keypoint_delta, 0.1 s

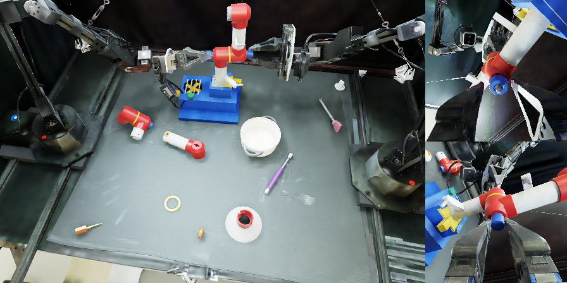R 103 570 656, -100 0 -1, 0 -95 33, 19. L -25 572 651, 100 -3 2, 0 58 81, 40. Camera 777, -1 84 54, 100 2 0

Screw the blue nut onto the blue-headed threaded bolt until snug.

R500500500500482506500518494 L500500500500500505500498496
